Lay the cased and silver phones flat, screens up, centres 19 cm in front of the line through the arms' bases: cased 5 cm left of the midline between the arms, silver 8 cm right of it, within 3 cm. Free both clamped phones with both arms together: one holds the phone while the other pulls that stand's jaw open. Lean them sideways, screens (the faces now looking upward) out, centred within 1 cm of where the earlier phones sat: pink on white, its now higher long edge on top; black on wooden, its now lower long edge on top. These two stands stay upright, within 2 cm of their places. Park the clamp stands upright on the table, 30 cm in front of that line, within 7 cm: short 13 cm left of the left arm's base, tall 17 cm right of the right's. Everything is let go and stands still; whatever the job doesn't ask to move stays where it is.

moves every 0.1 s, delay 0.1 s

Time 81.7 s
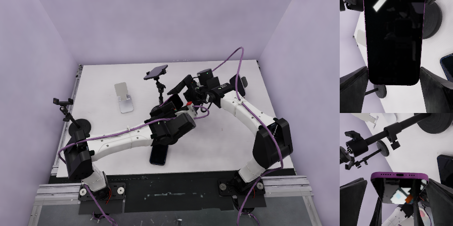C559 R502691381434565539550576458086 L488691362495552586552575458071

R503503499 L500498500
R503503499 L500498500
R502503499
R502503499
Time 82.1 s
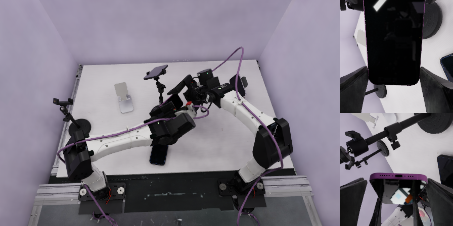C559 R502691381434565539550576458086 L488691362495552586552574458071

R502503499
R502503499
R502503499
R502503499
R502502499
R501502499
hold
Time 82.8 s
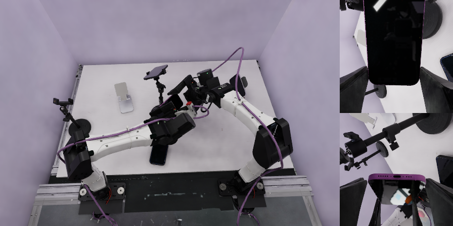C559 R502691381435566539550575457086 L488691362495552586552574458071

hold
hold
R505493496
R511485492501500501500
R519477487
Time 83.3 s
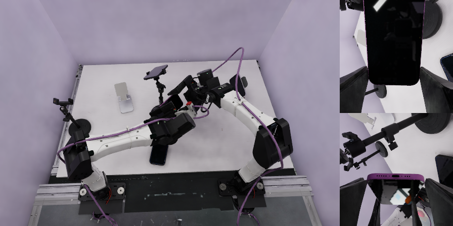C559 R502691380436566538551574456086 L488691362495552586552574458071

R526470484
R533484487503498494500 L489500499498501501490
R535501491503497487500 L478500497496502501490
R533516496504495481500 L464501496493504501490
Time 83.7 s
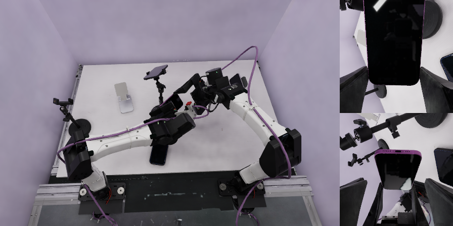C559 R510684376437566541551575458086 L487691362495552585552575458071

R531524501504495478500 L455503497490505501490
R527520503505495480500 L463504498490506501490
R526518506505495481500 L466508502489508501490
R526518507505495481500 L468512506488511501490
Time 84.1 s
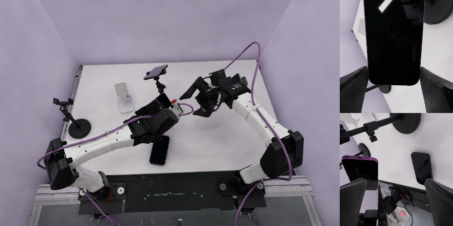C559 R517689374447575540565566462086 L473689361497556583552572454071

R527519508504495480500 L465515509486512501490
R528521508503496480500 L469509518488514499490
R528521508503495480500 L477504525491516497490
R529523509502495479500 L483504530492519496490
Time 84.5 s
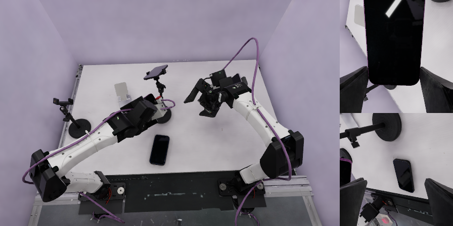C559 R523693374457580542576557469086 L458690364498565576549567444071

R522519508501496484500 L496505523495517496490
R523519508501497484500 L500504526497519495490
R524518508501497483500 L501502530499520494490
R528520508501496481500 L495502538499520492490
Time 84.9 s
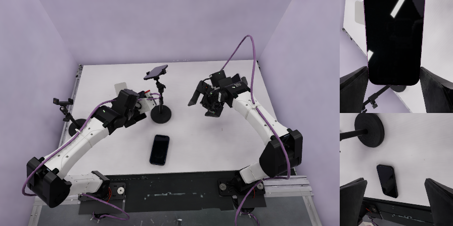C559 R529697375467584543585546473086 L449692371504570571544562436071

R523518507500497484500 L497501532500515493490
R524520507500497483500 L501502534501517493490
R526520507499497482500 L503500537502520492490
R529523507499496480500 L498497544503521491490
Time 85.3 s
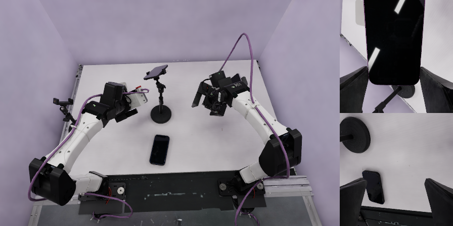C559 R533699376476586545590537477086 L441693377508573568542559431071

R524521505498497484500 L499493539505517492490
R526521505498497483500 L500490540507519491490
R528521504498497482500 L501489540508521490490
R531524504498497480500 L495490546507522489490
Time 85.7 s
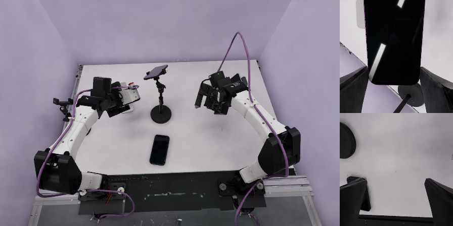C559 R538702377485587546595526481086 L433697384516575564538556426071

R527523502497498483500 L496490539507518490490
R528525502497498482500 L497493537509518490490
R530525503497497480500 L498495535510520489490
R532525504497497479500 L493496539510520488490
